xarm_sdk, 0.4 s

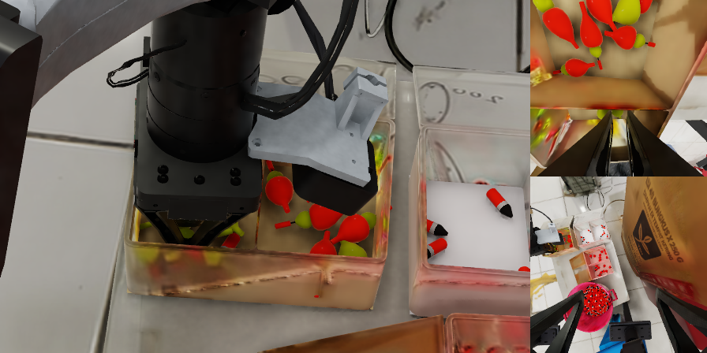R 279 -181 306, 45 -2 -89, -1 -100 1, 98. L 423 134 36, -10 2 -100, -94 -33 9, 20. Camera 0 -3 703, 57 13 -81, 30 -95 6
right.set_servo_cartesian([278.7, -181.0, 305.8, 179.1, -27.0, -0.3])
right.set_gripper_position(850)
left.set_servo_cartesian([423.0, 134.2, 35.5, 175.1, 2.6, -71.0])
left.set_gripper_position(176)

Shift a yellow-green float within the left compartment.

right.set_servo_cartesian([278.6, -181.1, 305.9, 179.1, -27.0, -0.3])
left.set_servo_cartesian([422.6, 134.2, 20.8, 175.2, 2.7, -71.0])
left.set_gripper_position(170)
